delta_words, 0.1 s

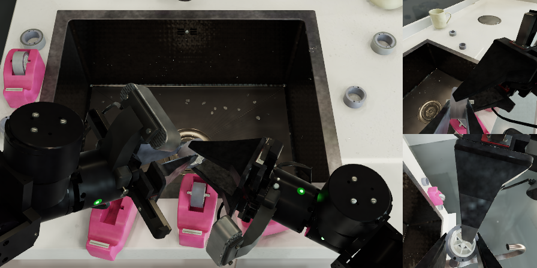R 4 513 275, -88 -5 47, 10 -99 9, 34. L -20 501 270, 78 41 47, 52 -1 -86, 18. Camera 686, 1 86 51, 100 -1 0

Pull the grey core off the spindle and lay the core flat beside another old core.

R right 0 tipaway 0 close 10 L tipaway 0 close 14
